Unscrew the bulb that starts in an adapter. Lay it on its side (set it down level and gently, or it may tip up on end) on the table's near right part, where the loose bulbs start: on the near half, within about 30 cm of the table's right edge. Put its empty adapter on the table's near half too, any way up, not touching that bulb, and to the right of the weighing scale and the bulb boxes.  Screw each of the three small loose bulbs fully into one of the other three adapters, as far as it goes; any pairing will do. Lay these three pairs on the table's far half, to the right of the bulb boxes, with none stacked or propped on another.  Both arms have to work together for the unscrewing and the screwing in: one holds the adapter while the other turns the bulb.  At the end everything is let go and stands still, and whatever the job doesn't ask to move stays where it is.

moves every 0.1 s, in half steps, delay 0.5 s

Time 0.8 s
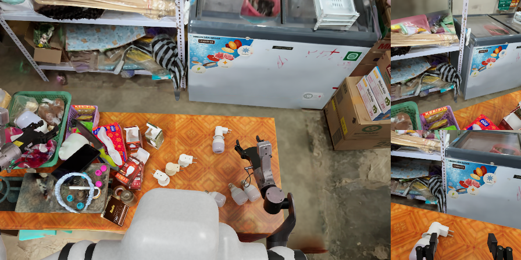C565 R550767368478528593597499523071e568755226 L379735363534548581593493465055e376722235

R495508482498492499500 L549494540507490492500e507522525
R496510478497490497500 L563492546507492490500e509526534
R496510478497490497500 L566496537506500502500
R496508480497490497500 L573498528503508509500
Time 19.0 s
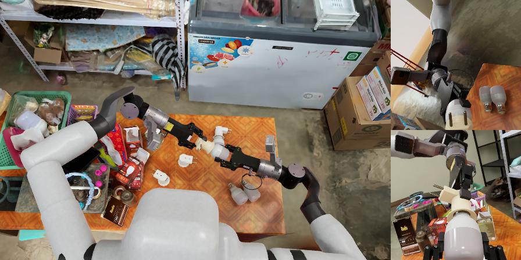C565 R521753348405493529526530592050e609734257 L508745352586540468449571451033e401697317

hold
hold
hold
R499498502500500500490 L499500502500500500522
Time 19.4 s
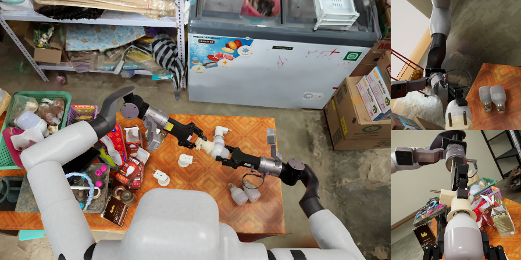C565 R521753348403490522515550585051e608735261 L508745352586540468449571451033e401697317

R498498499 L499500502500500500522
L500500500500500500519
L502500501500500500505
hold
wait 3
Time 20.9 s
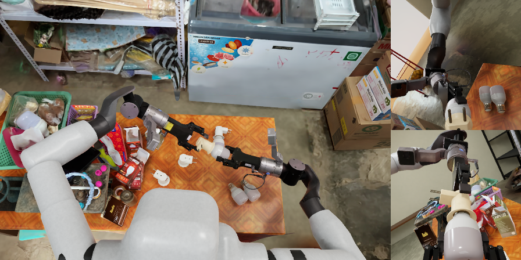C565 R522753347403490522514550586050e608735260 L507745353586540468449571451054e401696317

R462534543508518475490 L483492509
R462532543507520477490 L481492507
R462532543507520477490 L479490506502498499500
R460534542507518477490 L479486508
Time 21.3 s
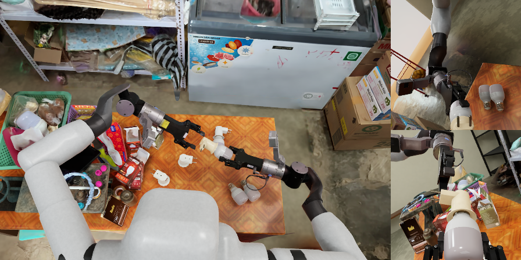C565 R524759351405498530526546585050e609734259 L504743354586540468449571451054e400696316

R460532544507518477490 L482486505502498499500
R460532544507518477490 L482486505e483508487
R458532544507518477490 L480486504504498499500e483510487
R457532546507520477490 L482486505
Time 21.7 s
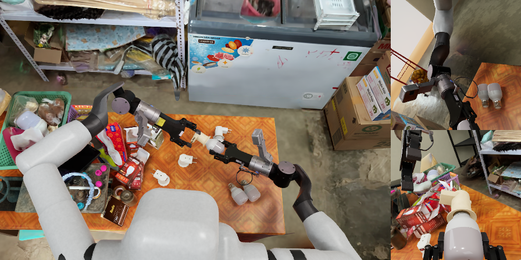C565 R518768361412514545547535581050e606738260 L500742355586540468449571451054e398697315

R457532546509520478490 L482486505502496499500
R458532544507518477490 L482486505
R460536544506518475490 L482486505
R463542539507518477490 L482486505504498501500
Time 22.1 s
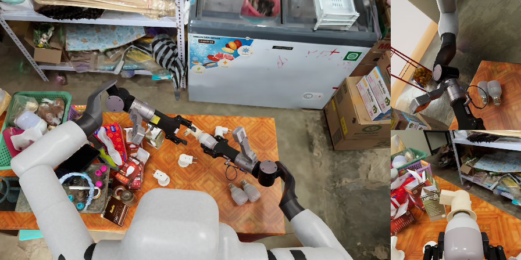C565 R512776369422526557563522575050e601742263 L497739356586540470450572452054e396697313

R468548530506516479490 L481488507
R478536516504510487490 L486490504e492508491
R488530507502506494490 L491492502e493510494
R499536504502506494490 L491494503501498498500
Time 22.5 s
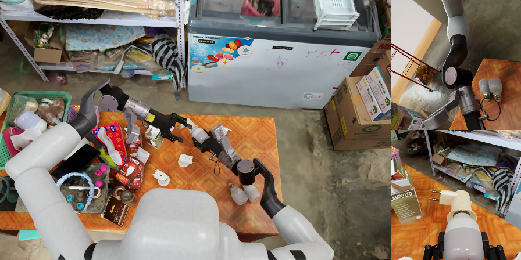C565 R504785380441537571578503563050e590750269 L493736357587540472451573452054e393697311

R498538501500504492490 L491496503
R496532499500504494490 L491496502
R496524499501504496490 L494496500
R496518499 L493496502
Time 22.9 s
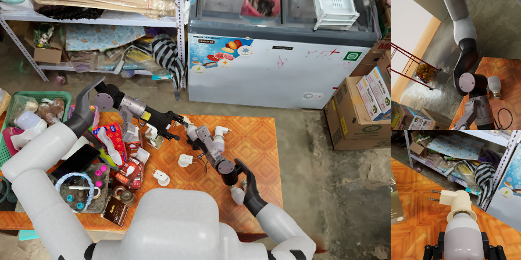C565 R500792386453541579583490555050e581754273 L490734358587541473451574453054e391696310

R497518497 L493496502502498501500
R498516499 L491496503
R497516497499500498490 L491494502
R497514497 L493494502502500499500
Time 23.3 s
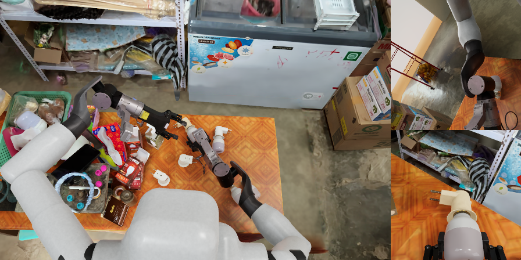C565 R500798386458541581585486551050e577756273 L489733358588541474452574453054e391697309

R496514499 L491494502
R498512499 L493494502
R496508499 L496496501
R496504499
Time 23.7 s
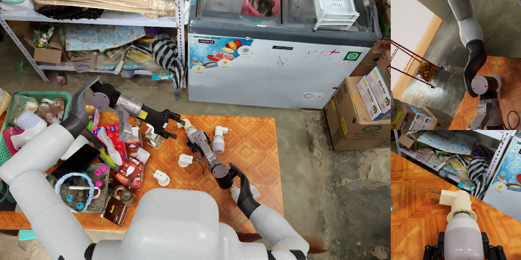C565 R500801386459542581585485550050e576756273 L488733359588541475452574453054e390696308

hold
hold
hold
hold
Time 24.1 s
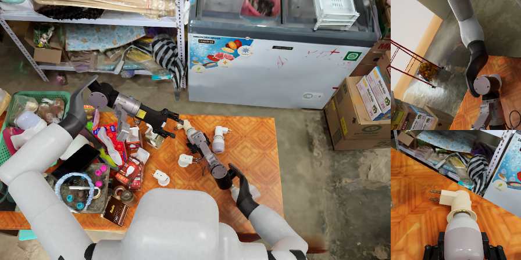C565 R500803386460542581585485550050e575756273 L487732359588541475452575454054e389696308

hold
hold
R500500500501500498517
R500500500501500498517
R502500501500502500512
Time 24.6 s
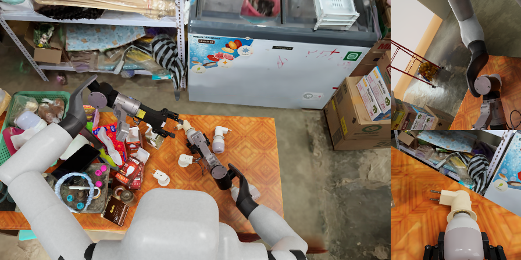C565 R499804386459542581585485551050e575756273 L487732359588541475452575454054e389696308

hold
hold
hold
hold
hold
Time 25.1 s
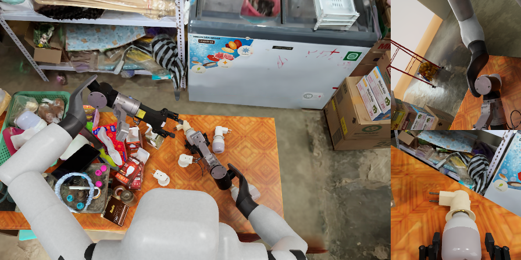C565 R499804386460542581585484551064e575756273 L487732359588541475452575454054e389696308

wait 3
R506458487
R512418474
R523420471501506502500
R532444470499514504500
R540476464496524507500
R547492462495532509500
R546508458491532508500
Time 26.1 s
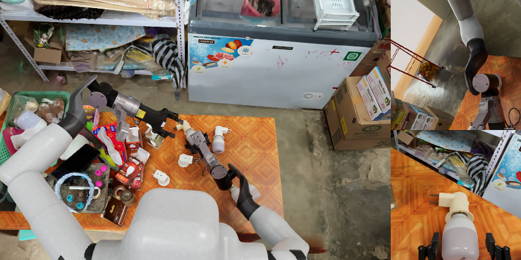C565 R500799384460543581585485550065e577756271 L487732359588541475452575454054e389696308

R546508459491532510500
R542510465493530508500
R534512471496524507500
R528510475496520507500
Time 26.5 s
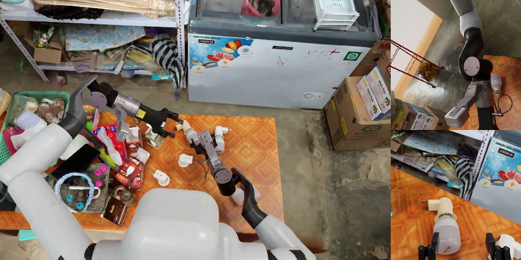C565 R506788380468542585591487540065e580756264 L487732359588541475452575454054e389696308

R515506486497512503500
R510506488499508504500
R516504490499510504500
R516506488498510501500
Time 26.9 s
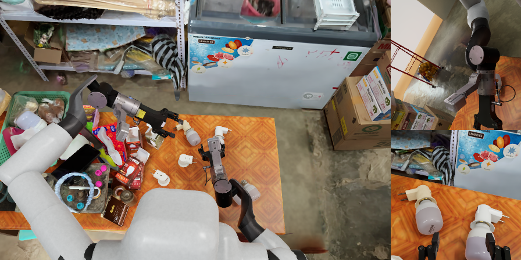C565 R517790371488545588599494516065e576759252 L487732359588541475452575454054e389696308

R511504491498508501500
R511504491499508502500
R511504491499508502500
R511504491498508501500
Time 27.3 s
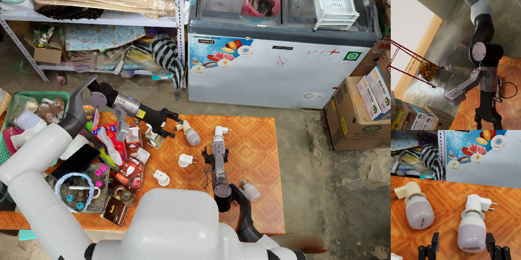C565 R521791368495547588600498507065e573759247 L487732359588541475452575454054e389696308

R508500494499506502500
hold
hold
hold
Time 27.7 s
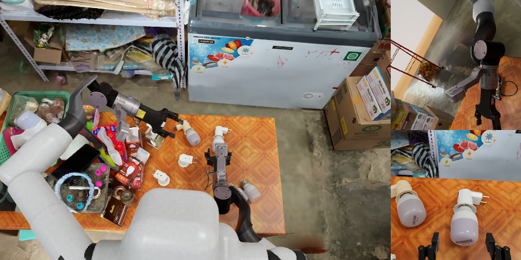C565 R524792366500548588600499500065e572759244 L487732359588541475452575454054e389696308

hold
R500518521500502500500
R499534537
R500534542500504500500
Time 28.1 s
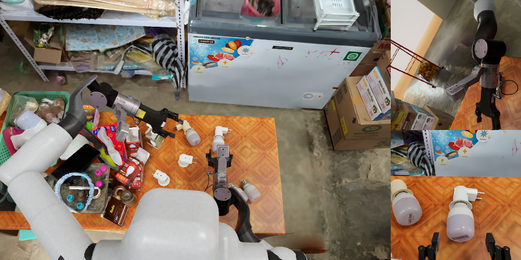C565 R526792365503548587600500497065e570760243 L487732359588541475452575454054e389696308

R502526534
R500522527
R501518523
R501514519
R502510515
R502510513
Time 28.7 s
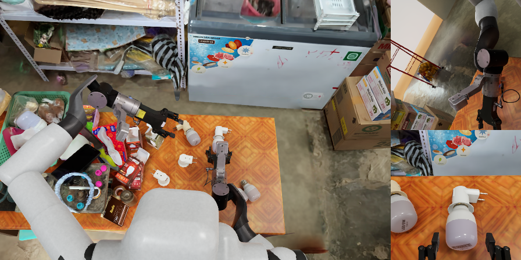C565 R526798370504549587600500495065e568761247 L487732359588541475452575454054e389696308

R502510513
R500510513
R500508513
R500504508
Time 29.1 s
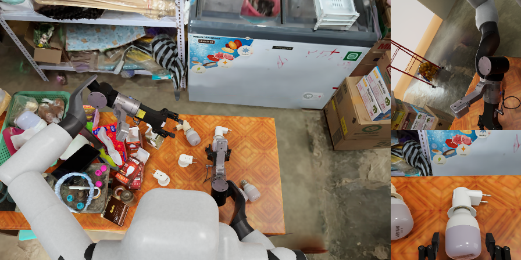C565 R526802375505549587600500494065e566762251 L487732359588541475452575454054e389696308

R500500506
hold
hold
hold
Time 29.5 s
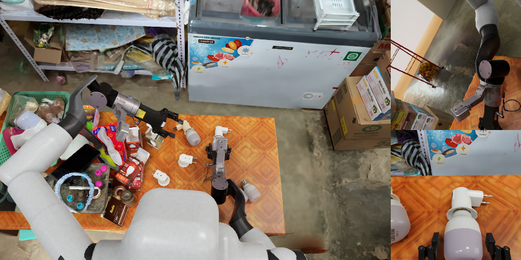C565 R526804377505549587600500494065e565762252 L487732359588541475452575454054e389696308

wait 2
R500500500500500500460
R500500500500500500460
R500500500500500500460
R500502500500500500460
R500502500500500500460
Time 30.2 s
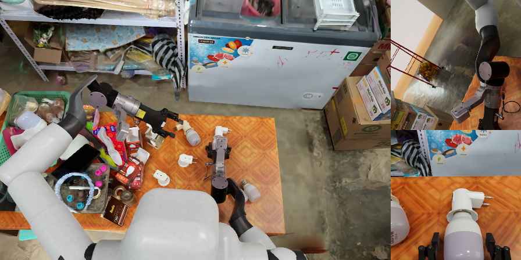C565 R526804378505549587600500494065e565762253 L487732359588541475452575454054e389696308

R500500500500500500460
hold
hold
hold
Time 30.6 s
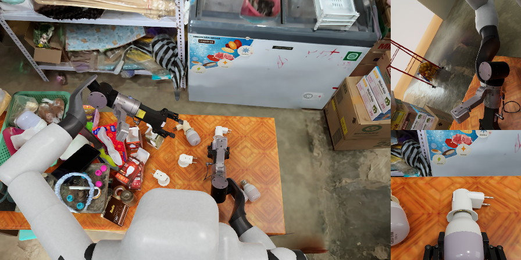C565 R526804378505549587600500494050e565762253 L487732359588541475452575454054e389696308

hold
R498472491499496502490 L504504501
R498442485500490506490 L508510500
R499430483502488509490 L511512499
R501432475501482511490 L513514500
R499432470502478515490 L515516500
R506458481502488509490 L511512499
R505468476499484510490 L511512499
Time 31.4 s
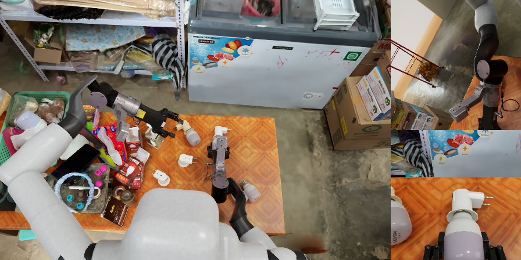C565 R525801377502549587600501497050e566761252 L487732359588541476452575454054e389696308

R498464466499472516490 L515516500
R508456465501470517490 L517518499
R507460462501472517490 L516520501
R508458465502472515490 L516520501
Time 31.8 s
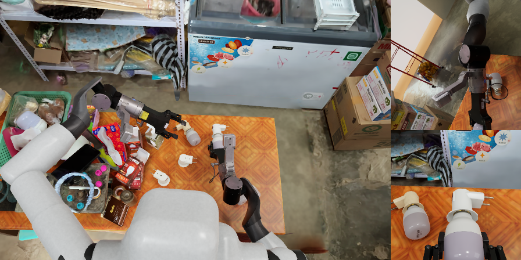C565 R525788372487548587599510509050e576758247 L489734359588541476452575454054e390697309

R505460462499470516490 L516518501e508524502
R507458464501470517490 L516518501e508526502
R507458464501472517490 L517516499
R508460465499472516490 L517518499
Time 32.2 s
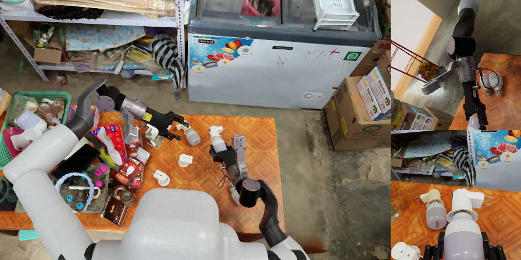C565 R524780366464546582593522528050e587752243 L492737359588541476452575454054e392699310

R507462464499470516490 L516518501
R508464465499472516490 L510512501
R508464467499472516490 L506504500
R508480481500484508490
